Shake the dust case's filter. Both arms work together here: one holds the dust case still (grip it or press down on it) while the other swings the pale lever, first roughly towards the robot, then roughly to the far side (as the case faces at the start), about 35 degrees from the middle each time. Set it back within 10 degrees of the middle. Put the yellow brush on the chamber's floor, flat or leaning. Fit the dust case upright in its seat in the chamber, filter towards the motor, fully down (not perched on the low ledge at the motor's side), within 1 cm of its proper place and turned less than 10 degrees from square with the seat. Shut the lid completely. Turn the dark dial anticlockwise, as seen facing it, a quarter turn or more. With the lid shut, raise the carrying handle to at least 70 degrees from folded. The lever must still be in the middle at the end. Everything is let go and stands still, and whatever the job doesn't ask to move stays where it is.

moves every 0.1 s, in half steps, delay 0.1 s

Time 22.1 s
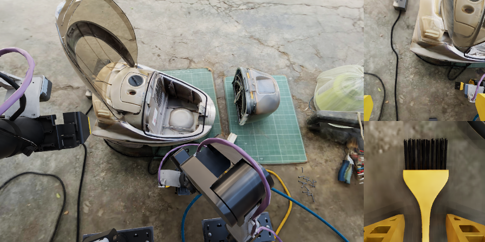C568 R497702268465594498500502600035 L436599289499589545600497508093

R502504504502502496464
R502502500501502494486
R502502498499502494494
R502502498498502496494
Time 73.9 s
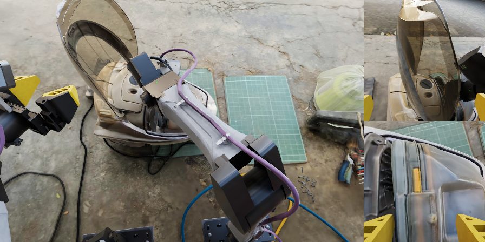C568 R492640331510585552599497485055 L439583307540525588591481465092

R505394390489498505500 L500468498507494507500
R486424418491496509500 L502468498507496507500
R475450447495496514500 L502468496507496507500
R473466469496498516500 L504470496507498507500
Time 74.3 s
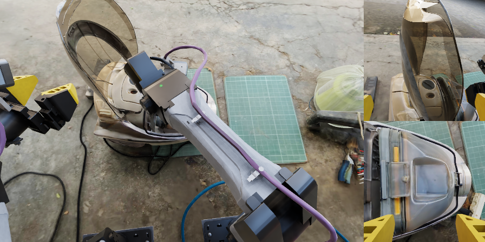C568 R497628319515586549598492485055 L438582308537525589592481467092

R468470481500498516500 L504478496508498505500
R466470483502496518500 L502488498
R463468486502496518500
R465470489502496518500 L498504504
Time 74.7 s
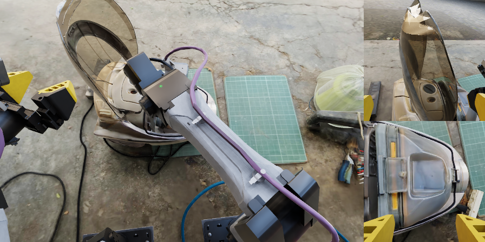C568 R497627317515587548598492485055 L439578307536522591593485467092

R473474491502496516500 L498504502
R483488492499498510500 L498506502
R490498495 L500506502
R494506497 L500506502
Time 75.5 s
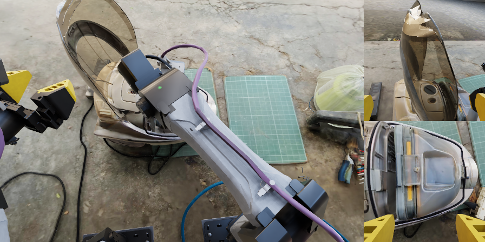C568 R493623316508587548599499486055 L439578307535522591593485467092

R500506502 L500506502
R500506502 L498506502
R500506502 L498506502
R500506502 L498506502
R500506502 L498506502
R500506502 L500506500
R500506502 L500504500
R502504500
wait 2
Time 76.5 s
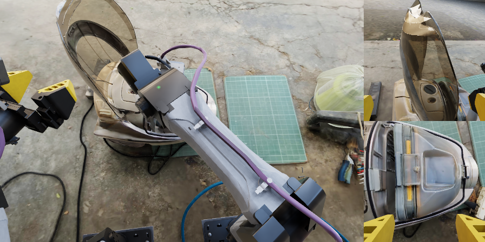C568 R493624316508588548599498486055 L439579307535522591593485467092

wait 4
R496516518504500502509
R493532535506500505509
R487548551509498507505
R484562561509498509500
R485564567509498511500
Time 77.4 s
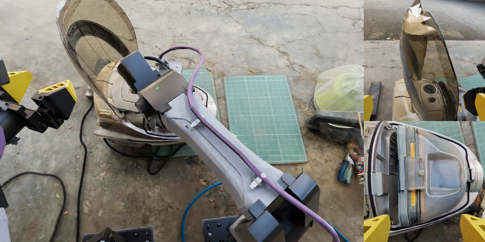C568 R492628318507587549599499486063 L439579307535522591593485467092

R483558569511498513500
R484554563511496513500
R485554555509496511500
R488540543507496509500
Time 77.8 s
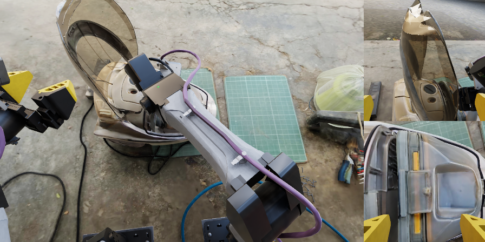C568 R491637326505586551599502486063 L439579307535522591593485467092

R493536535507498509500
R495536530505498509500
R499538528503498506500
R500534524501498506500
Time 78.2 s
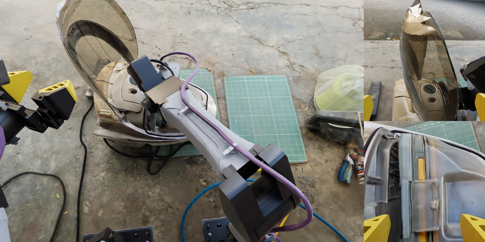C568 R490641329504585553599504486063 L439579307535522591593485467092

R500532520
R500530516
R500532516
R501534514
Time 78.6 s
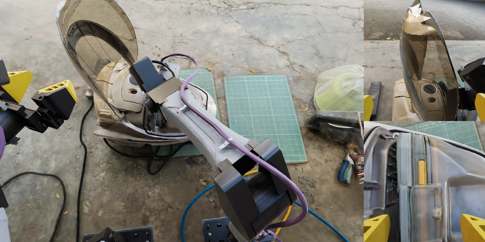C568 R489644331503585553599505487063 L439579307535522591593485467092

R501536512
R503530512
R503524512
R501518512
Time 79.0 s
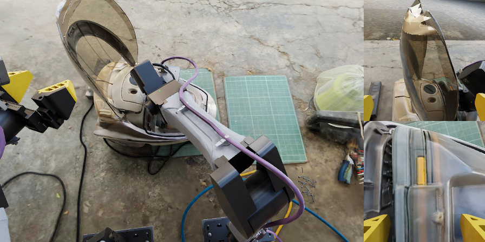C568 R489647331503585553599505487063 L439579307535522591593485467092

R503516512
R503516510
R503514508
R499508506
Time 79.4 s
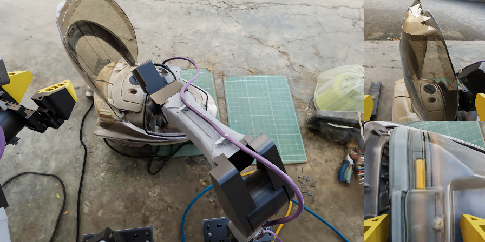C568 R490648332502584553599506487063 L439579307535522591593485467092

R498504502
hold
hold
hold
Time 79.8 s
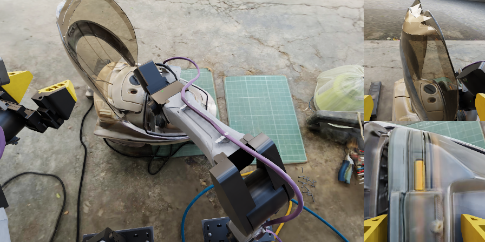C568 R490648332502584554599506487063 L439579307535522591593485467092

R496502500500500502460
R496500498499500506460
R497500494497502506460
R497502492497502506460
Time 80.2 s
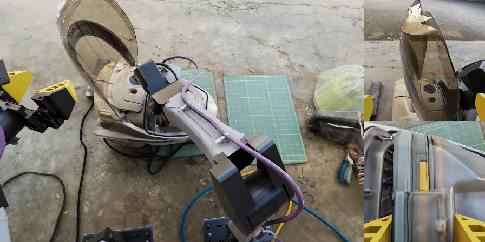C568 R490648333501583555599506488048 L439579307535522591593485467092

R497502492497502506460
R497502492
R497494492
R497488492
R497484494498502502490
R494480495496502498490
R492478497497502494490
R490476499495502491490
R492478499497504490490
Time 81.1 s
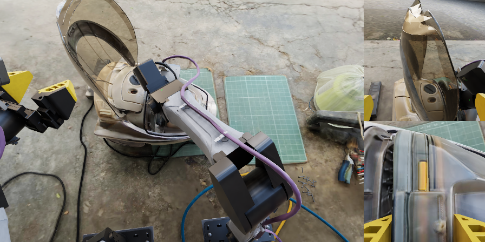C568 R489648334502584554599505488048 L439579307535522591593485467092

R492478499497504488490
R494476497501504490490
R496478498501504490490
R496478496503504492490
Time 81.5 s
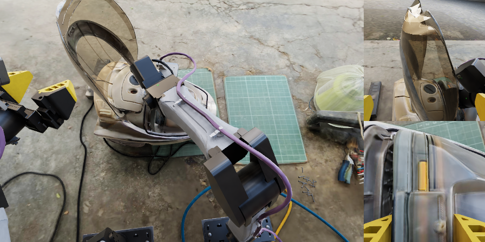C568 R489648334504585552599503488048 L439579307535522591593485467092

R496478496503504492490
R496478496503504494490
R496478496503504494490
R498478496503504494490
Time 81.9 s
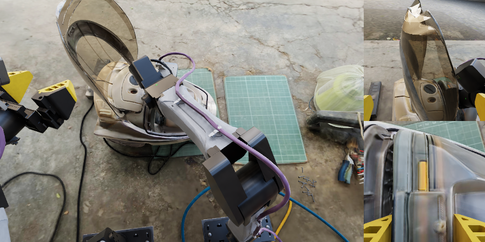C568 R488648334505585552599501488048 L439579307535522591593485467092

R500478496
R502480500
R504482504
R505482509506502501490
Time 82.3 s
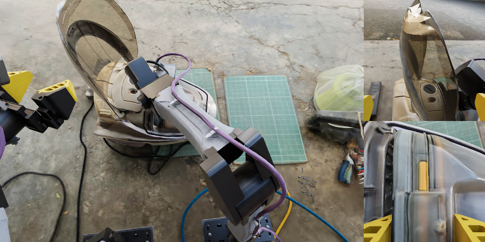C568 R488648332508586550599499487048 L439579307535522591593485467092

R503480512508502503490
R501480512508502503490
R501480514510502499490
R502478516512500497490
R502480518513500493490
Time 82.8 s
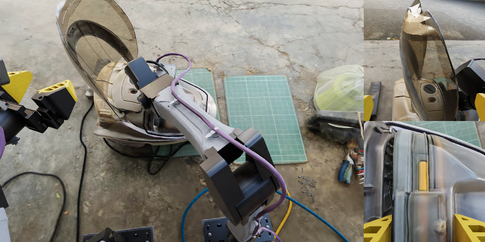C568 R488647332508586550599498487048 L439579307535522591593485467092

R500482518515500491490
R500482518515500493490
R500486516513500495490
R500488516510500497490
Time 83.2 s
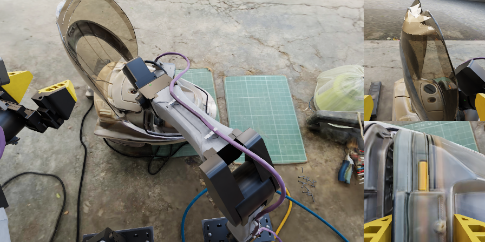C568 R488646333510585552599496486048 L439579307535522591593485467092

R501488514510500497490
R500488516510500497490
R501488514508500497490
R501492512506498499490
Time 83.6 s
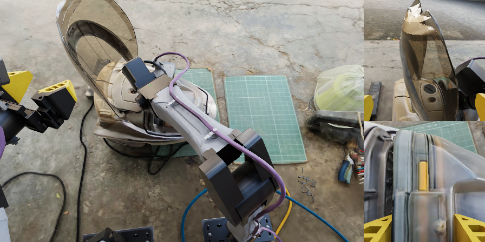C568 R488646334512583554599496485048 L439579307535522591593485467092

R499494508
R499496506
hold
hold
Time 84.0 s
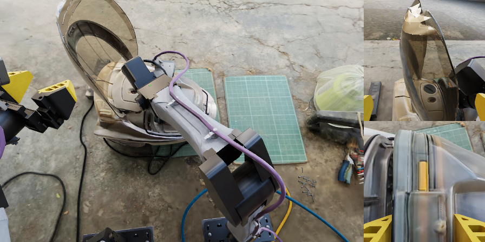C568 R488645335512582556599495486048 L439579307535522591593485467092

hold
hold
R498506498
R496510496
R497516494498500502490
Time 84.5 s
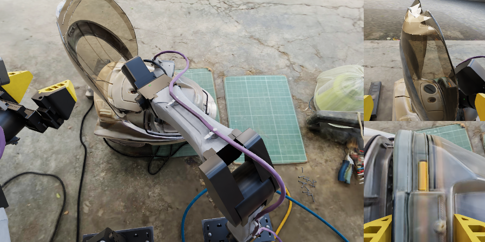C568 R488645335512582556599495487048 L439579307535522591593485467092

R499522490
R501528490
R503534488494500501490
R503538486494500501490
